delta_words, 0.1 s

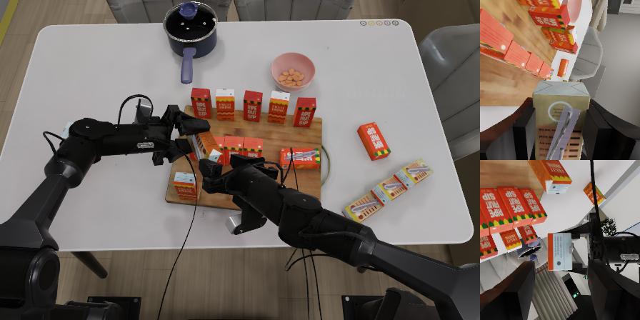R -39 606 280, -58 50 65, -81 -48 -35, 54. L -91 640 359, 83 46 31, 37 -88 31, 43. Camera 863, 0 90 43, 100 0 0

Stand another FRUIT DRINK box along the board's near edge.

R left 10 down 7 away 12 tipright 1 open 1 L tipaway 0 close 6
